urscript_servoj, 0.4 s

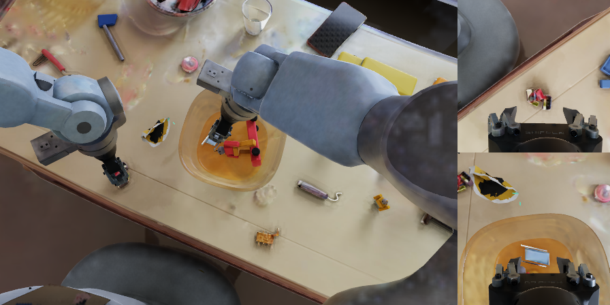R joints -124 -69 62 94 84 -21 -24, 473 -79 85, 3 25 -97, 99 -15 -1, 58. L joints 123 67 -69 -114 38 -42 29, 326 115 83, -7 7 -99, 73 68 0, 75. Camera 205 -155 869, 26 4 -96, 24 -97 2
servoj([-2.1654, -1.1969, 1.0751, 1.6365, 1.4635, -0.3751, -0.4191]) # right
rq_move(111) # right
servoj([2.1499, 1.1769, -1.2000, -1.9905, 0.6567, -0.7340, 0.5049]) # left
rq_move(70) # left

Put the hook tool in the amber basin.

servoj([-2.0062, -1.0626, 0.9583, 1.7864, 1.3687, -0.3895, -0.4276]) # right
rq_move(130) # right
rq_move(71) # left
